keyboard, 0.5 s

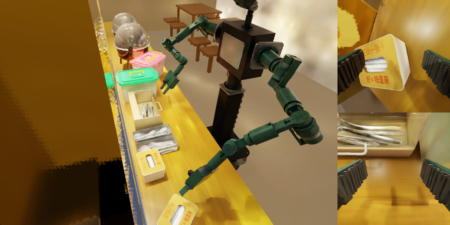R -48 870 1364, -59 79 -17, -29 -1 96, 71. L 89 859 472, -53 84 -13, 62 48 62, 79. Camera 1012, 0 63 77, 100 0 0

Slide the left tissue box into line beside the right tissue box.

L> d33 f2 s64 i3 q6 j1
